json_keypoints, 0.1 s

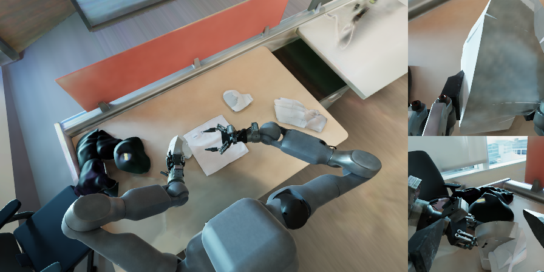R 408 -127 297, 45 88 -14, 89 -45 0, 88. L 498 7 126, 80 -30 -52, -47 -85 -23, 46. Camera 114 52 1155, 34 -20 -92, -51 -86 0
{"right": {"points": [354.1, -233.3, 313.8, 360.0, -103.0, 297.0, 455.9, -151.9, 296.9]}, "left": {"points": [402.0, 42.4, 188.6, 482.5, -21.7, 118.5, 513.4, 34.9, 133.6]}}

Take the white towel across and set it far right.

{"right": {"points": [354.0, -233.3, 313.7, 359.7, -102.9, 296.9, 456.1, -151.9, 296.8]}, "left": {"points": [407.5, 47.5, 215.9, 492.9, -2.6, 147.3, 504.4, 14.3, 152.5]}}
